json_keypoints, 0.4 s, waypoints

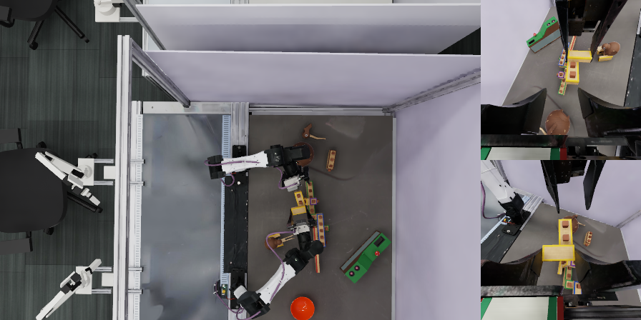R 270 110 232, -20 96 -21, 95 25 19, 63. L 272 220 270, 42 -82 -39, -91 -34 -25, 67. Camera 56 289 2009, -3 2 -100, 100 1 -3
{"right": {"points": [294.7, -4.7, 257.1, 230.8, 99.8, 223.8, 309.6, 120.2, 239.6]}, "left": {"points": [221.6, 318.8, 316.4, 232.4, 205.2, 259.4, 311.0, 235.0, 280.8]}}

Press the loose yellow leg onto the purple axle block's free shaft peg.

{"right": {"points": [289.5, -12.7, 262.5, 243.1, 96.5, 234.9, 282.2, 107.5, 244.0]}, "left": {"points": [209.9, 306.9, 302.1, 208.0, 188.9, 253.3, 290.2, 212.2, 272.1]}}
